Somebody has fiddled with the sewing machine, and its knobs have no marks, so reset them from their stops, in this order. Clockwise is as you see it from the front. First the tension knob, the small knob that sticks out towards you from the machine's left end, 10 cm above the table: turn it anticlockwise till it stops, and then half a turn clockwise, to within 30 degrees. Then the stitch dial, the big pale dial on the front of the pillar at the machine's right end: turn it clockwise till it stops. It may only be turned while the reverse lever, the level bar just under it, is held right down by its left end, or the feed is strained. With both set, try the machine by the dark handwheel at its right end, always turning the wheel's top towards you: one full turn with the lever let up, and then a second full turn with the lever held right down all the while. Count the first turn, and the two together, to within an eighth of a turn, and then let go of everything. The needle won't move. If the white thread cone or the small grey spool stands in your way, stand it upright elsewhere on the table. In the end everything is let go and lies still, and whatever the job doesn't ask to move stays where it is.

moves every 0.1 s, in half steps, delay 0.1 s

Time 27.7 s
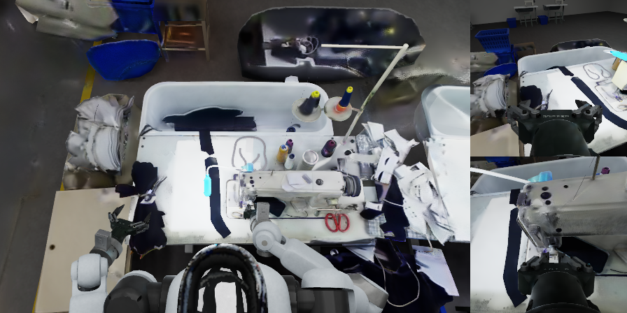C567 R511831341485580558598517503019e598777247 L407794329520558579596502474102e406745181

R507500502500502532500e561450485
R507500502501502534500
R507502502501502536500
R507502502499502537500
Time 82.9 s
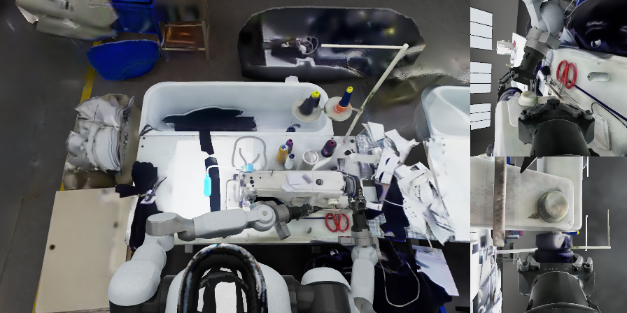C567 R612812360488468594498405468079e588779225 L584832335586547523458588478000e432777301

R502498499483500500519
R502498499466500501505
R499488498452498497500 L499512498
R494490502441498497500 L499524498
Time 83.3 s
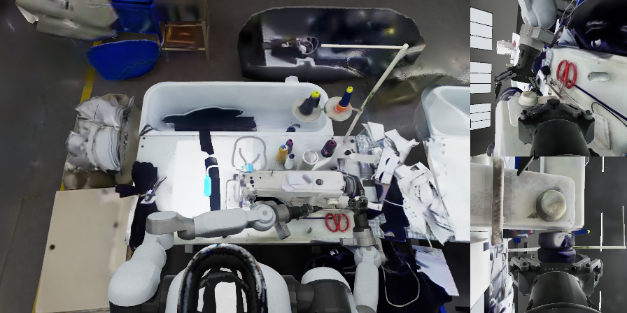C567 R613815360489487599499401487101e590774218 L584832336586546523458588479000e432776302

R493486503439498498500 L499534498
R491488504440498500500e562428467 L503532497
R491492504439496498500e573430495 L503530497
R488494503438494496500 L500532496
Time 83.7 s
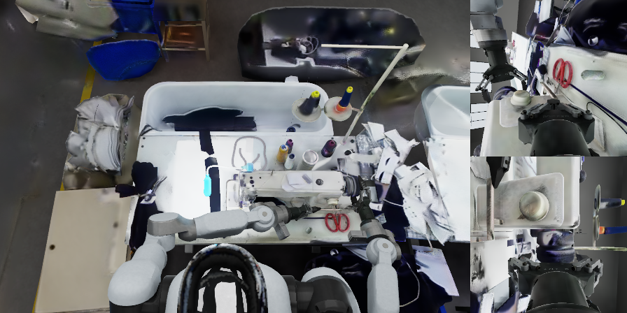C567 R613818359489535593500406535101e599761208 L584836336586546523458589479000e433777301

R492496501439496498500 L498536494
R496498500437498499500 L498532494
R499498498450498498495 L496528495
R497498497463496498495 L496524495
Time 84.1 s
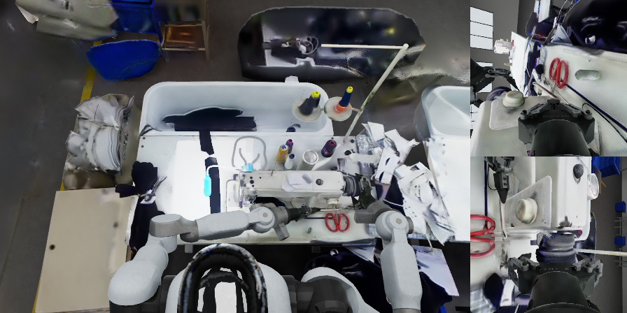C567 R613820357488573567500432574101e614751217 L585841336586546523459589479000e435778300

R498506494478498498492 L498518494
R503498503495500498492 L499512496
R501504497498500501492 L499512496
R501502497498500501492 L498512494
